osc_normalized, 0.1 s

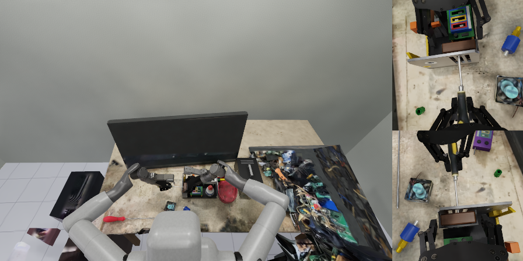R 434 1 115, 2 71 -71, 100 -2 1, 72. L 435 112 108, 13 -55 -83, -98 3 -17, 15. Camera -82 -40 1149, 70 -2 -72, -2 -100 1

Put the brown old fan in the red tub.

[-0.002, 0.018, -0.022, 0.000, 0.000, 0.000, -1.00, 0.000, 0.000, 0.000, 0.000, 0.000, 0.000, 1.00]
